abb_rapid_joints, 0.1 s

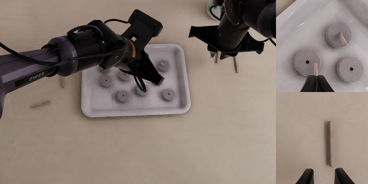R joints 17 126 -86 -4 50 30, 426 -197 47, 14 -3 -99, -22 -97 0, 16. L joints -43 117 -78 5 28 -5, 375 -9 67, 37 -30 -88, -63 -77 0, 3. Camera 6 -1 696, 42 -1 -91, 4 -100 3
T_ROB_R: MoveAbsJ [16.8,126.3,-85.6,-4.2,50.2,30.5], vmax, fine, tool0;
T_ROB_R: g_MoveTo 16.2;
T_ROB_L: MoveAbsJ [-43.2,117.1,-78.4,4.7,27.6,-4.6], vmax, fine, tool0;
T_ROB_L: g_MoveTo 2.6;

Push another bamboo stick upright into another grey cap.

T_ROB_R: MoveAbsJ [16.9,127.3,-84.8,-5.3,49.5,31.7], vmax, fine, tool0;
T_ROB_R: g_MoveTo 16.8;
T_ROB_L: g_MoveTo 0.0;
